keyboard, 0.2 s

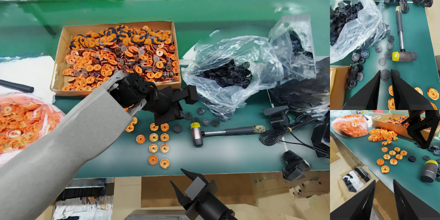R 41 508 12, -62 49 61, 71 1 71, 42. L 50 487 202, 62 78 5, 8 0 -100, 25. Camera 547, 0 92 40, 100 0 0

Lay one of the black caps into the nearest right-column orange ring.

L> a14 r9 s22 i1 e3 x7
